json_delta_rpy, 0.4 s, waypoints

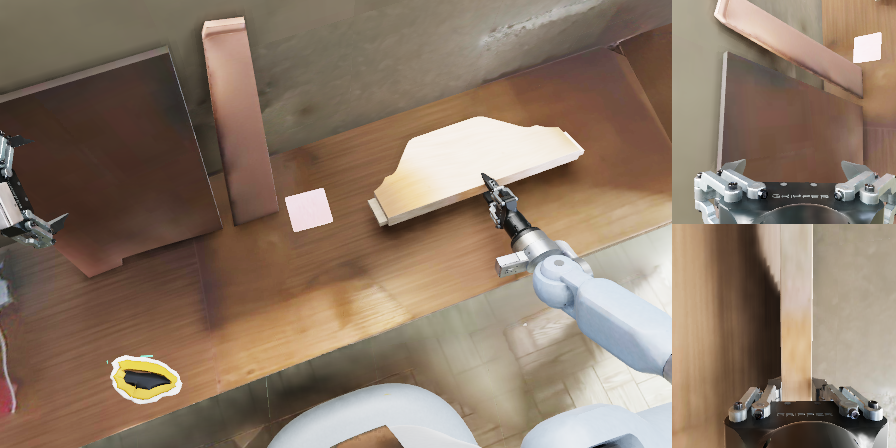R 497 -472 82, 93 -1 -36, 36 0 93, 30. L 570 272 536, 56 -23 -80, -82 1 -57, 103. Camera 166 12 1183, 30 -11 -95, -35 -94 0

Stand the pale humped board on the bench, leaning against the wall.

{"right": {"position": {"x": 59.6, "y": 6.0, "z": 69.3}, "rotation": {"roll": 0.5, "pitch": 25.1, "yaw": 0.7}, "grip": 0.00}, "left": {"position": {"x": 0.0, "y": 0.2, "z": -0.2}, "rotation": {"roll": 0.1, "pitch": 0.0, "yaw": 0.0}, "grip": 1.00}}
